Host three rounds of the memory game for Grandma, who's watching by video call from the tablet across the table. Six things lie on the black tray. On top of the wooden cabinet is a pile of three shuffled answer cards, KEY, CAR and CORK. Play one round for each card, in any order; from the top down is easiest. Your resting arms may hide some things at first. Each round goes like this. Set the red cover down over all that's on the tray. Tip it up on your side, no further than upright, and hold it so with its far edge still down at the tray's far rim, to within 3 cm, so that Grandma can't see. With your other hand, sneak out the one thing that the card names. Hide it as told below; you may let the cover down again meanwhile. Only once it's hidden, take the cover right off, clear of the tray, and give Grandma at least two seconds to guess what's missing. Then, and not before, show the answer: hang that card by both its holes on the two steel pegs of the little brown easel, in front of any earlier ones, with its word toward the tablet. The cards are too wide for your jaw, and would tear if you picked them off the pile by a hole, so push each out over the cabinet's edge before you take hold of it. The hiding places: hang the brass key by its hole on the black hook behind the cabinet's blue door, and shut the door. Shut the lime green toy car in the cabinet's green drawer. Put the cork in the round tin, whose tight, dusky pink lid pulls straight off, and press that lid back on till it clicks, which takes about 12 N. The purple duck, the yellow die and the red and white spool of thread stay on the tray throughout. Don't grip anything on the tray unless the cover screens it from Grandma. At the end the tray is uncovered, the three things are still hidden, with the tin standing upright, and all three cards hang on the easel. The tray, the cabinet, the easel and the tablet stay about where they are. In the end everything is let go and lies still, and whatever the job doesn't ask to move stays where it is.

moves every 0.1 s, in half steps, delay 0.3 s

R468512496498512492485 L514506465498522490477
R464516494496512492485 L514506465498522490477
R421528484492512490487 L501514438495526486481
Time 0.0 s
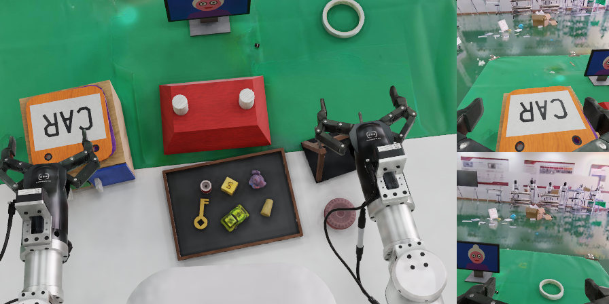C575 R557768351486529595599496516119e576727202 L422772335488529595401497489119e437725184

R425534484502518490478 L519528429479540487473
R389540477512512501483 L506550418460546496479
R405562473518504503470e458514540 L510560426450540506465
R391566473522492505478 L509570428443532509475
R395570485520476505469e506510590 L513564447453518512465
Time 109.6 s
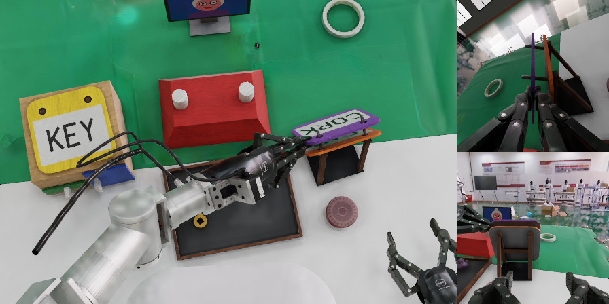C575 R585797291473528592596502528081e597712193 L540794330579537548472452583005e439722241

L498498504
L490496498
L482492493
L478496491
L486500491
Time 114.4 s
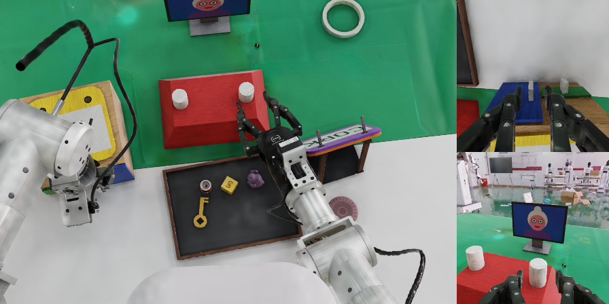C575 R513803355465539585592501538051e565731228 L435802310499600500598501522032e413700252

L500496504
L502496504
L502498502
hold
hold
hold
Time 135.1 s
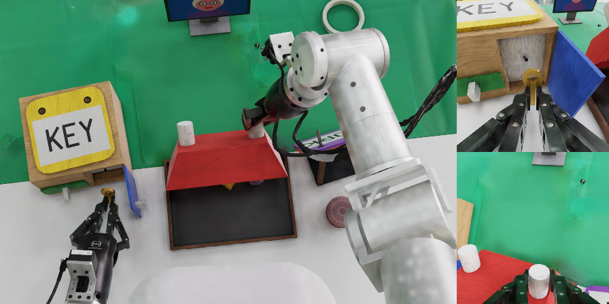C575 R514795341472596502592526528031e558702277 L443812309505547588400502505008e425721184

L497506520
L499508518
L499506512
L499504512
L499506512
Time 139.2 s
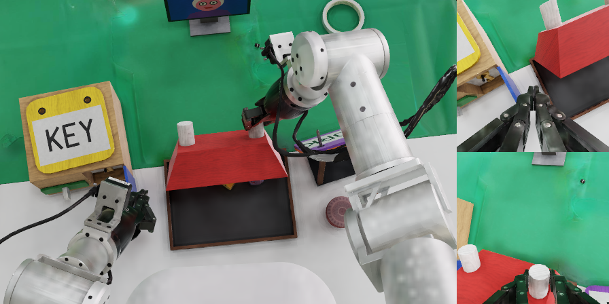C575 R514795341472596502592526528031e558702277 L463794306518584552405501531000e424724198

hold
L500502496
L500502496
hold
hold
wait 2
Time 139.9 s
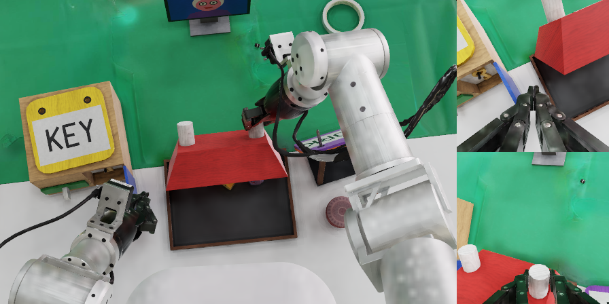C575 R514795341472596502592526528031e558702277 L463798305517584551405501531000e424724198

L478500493
L457500486
L436500489
L436500493
L458502498
L480504499
hold
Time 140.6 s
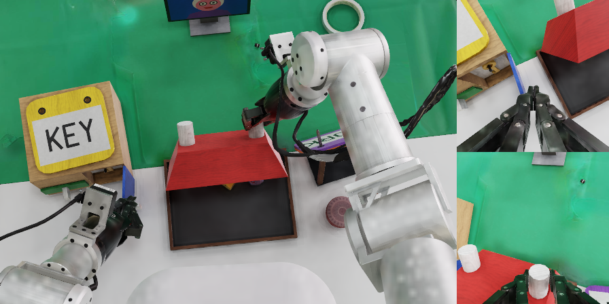C575 R514795341472596502592526528031e558702277 L456797303519584551405501532000e420721195

hold
L478502505
L455502510
L441500521
L445498529
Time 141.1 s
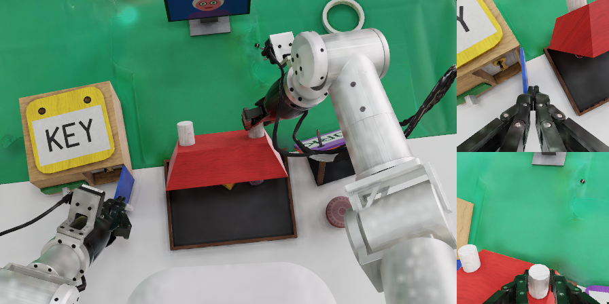C575 R514795341472596502592526528031e558702277 L452798303518584551405501532000e417719195

L450496540
L454496546
L468496539
L483496525
L493498518
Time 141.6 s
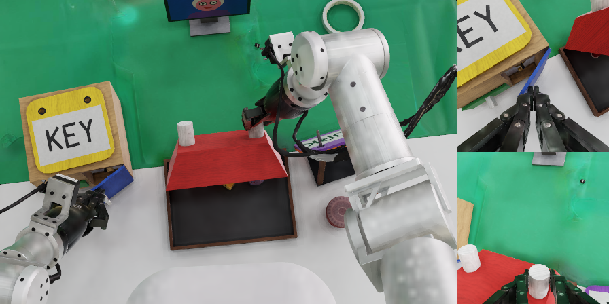C575 R514795341472596502592526528031e558702277 L441798308518584550405501532000e412717198

L493498518
L495498512
L500498506
L502498504
L502498504
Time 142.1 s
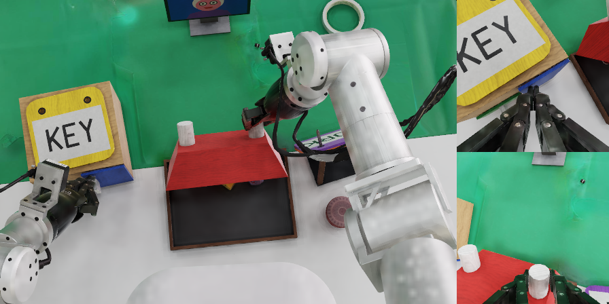C575 R514795341472596502592526528031e558703277 L437798313517584551405501531000e411717203

L502498504
L502498504
L502498504
L500498504
L500498504
L500498504
R500488498 L500474494500498498514
R500476496502500500490 L503450486500498498506
R500474498516500503490 L496450496498496494509
R498480496530500505490 L494464508492492490500
R496494504538500506490 L476464545488484489521
R489500516542498506490e560556417 L467460572485478487518
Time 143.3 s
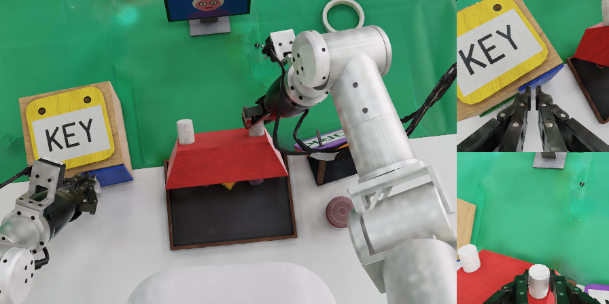C575 R514792341472596505592526528031e560704275 L438792313519584551405503530006e410716205

R487502523544498506490e552546418 L465464594484476489527
R489508521544498504490 L465472600484476495519
R485518521542500506490 L467482603486474501526
R485524523540500506490 L469486605488474503518
R487532523540500504490 L471500599490472508521
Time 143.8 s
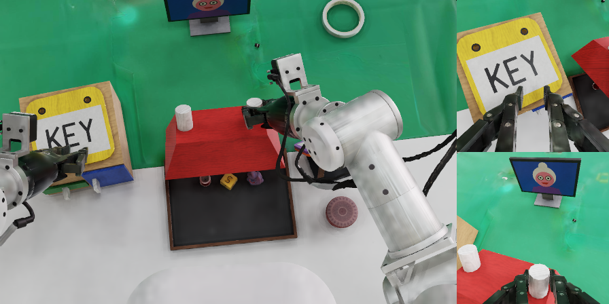C575 R513789347468587538592518536031e573719256 L432784327519588543402515513033e410713224

R485536525540500506490 L467508597489466514514
R483548523540498506490 L480522573493468516509
R489554527540500506490 L489524556499472516500
R493560514526500503490 L495540522500484510500
R498562504514500501490 L500542506498494504500
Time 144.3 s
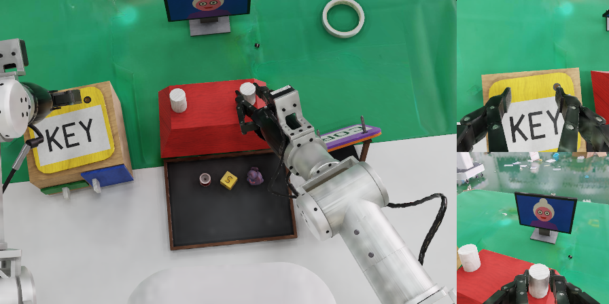C575 R510794357465563569591506541031e573727238 L422784353501592538402507484064e422706253

R498544504506500500490 L494530496
R496528502 L498512494
R496510502500500500517
R496504500500500500517 L498502496
R498502498500500500516 L496504496
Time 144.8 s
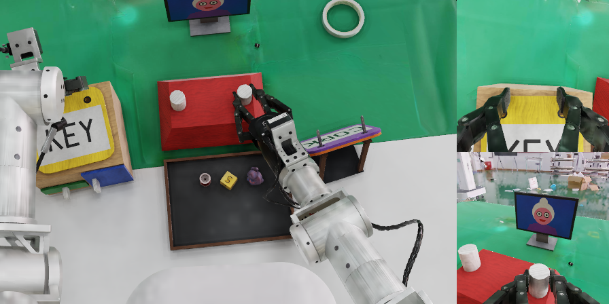C575 R509806360463549579591501542031e566729237 L421791358491592537404501474065e429703260

R500502500500500500507 L496504496
L498504496
hold
hold
hold
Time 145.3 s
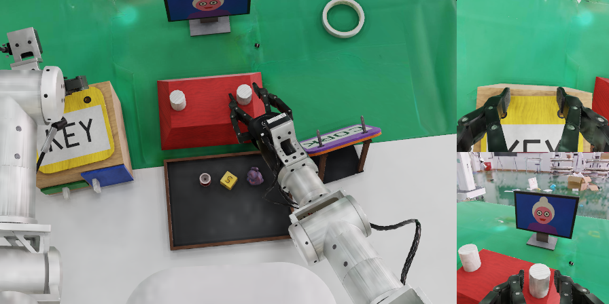C575 R508807361463549579591501541047e565729238 L421791358491592537404501473065e429703260

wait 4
L498504500
L498506500502502502500
L498506500
L498506500
L498502502
L498504500
hold
L500504500
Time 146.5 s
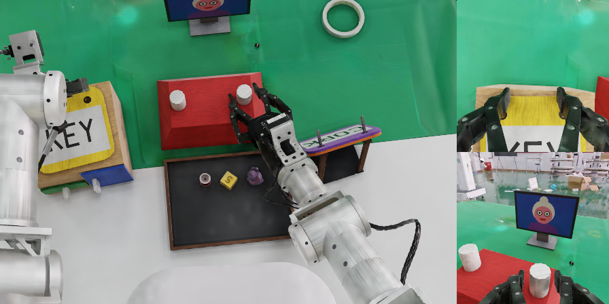C575 R508807361463549579591501542047e565729238 L421792358490592538403500474065e429704259

L500500500
hold
L500498500
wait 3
L502494500
L502488500
L500490510
L495494516
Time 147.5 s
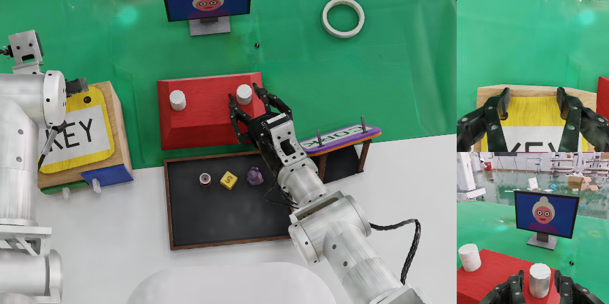C575 R508807361463549579591501542047e565729238 L421792358490592538403500474066e429704259

L497496518
L499496518
L499498512
L502502506
L504506502
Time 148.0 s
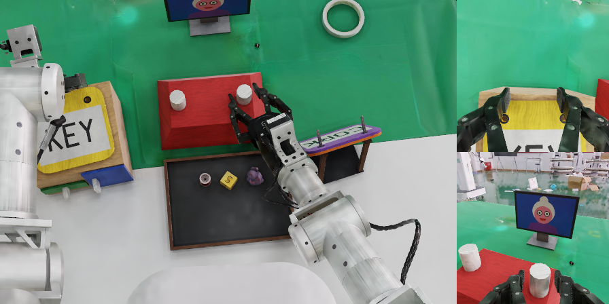C575 R508807361463549579591501542047e565729238 L420791360490592538403500474066e430702261

L504508502
L504510500
L504506494
L507504488
L505502488
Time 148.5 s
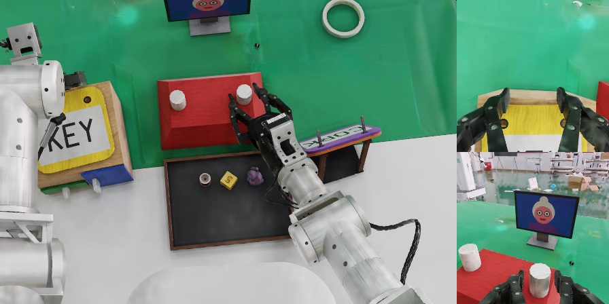C575 R508807361463549579591501542047e565729238 L420792361490592538403500474066e431701262

L503502488500504500500
L505502488500506500500
L505502488
L507502488500504500500
L507502486500506500500
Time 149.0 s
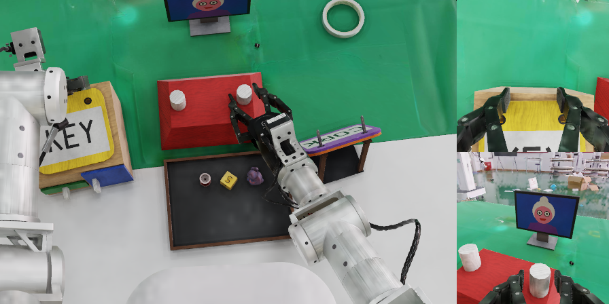C575 R508807361463549579591501542047e565729238 L421792359491592538403500476066e430704260

L505504486
L505504486498506498500
L507504484498506498500
L505504486500504500500
L507504486500504500500
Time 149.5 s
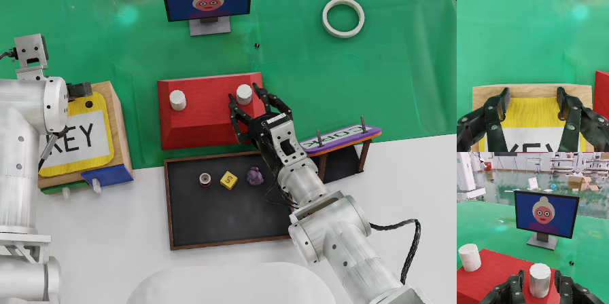C575 R508807361463549579591501542047e565729238 L423792357492592539402500481066e428706257

L507504484498506500500
L505504486
L505504486500504500500
L507504484500506500500
L505504484
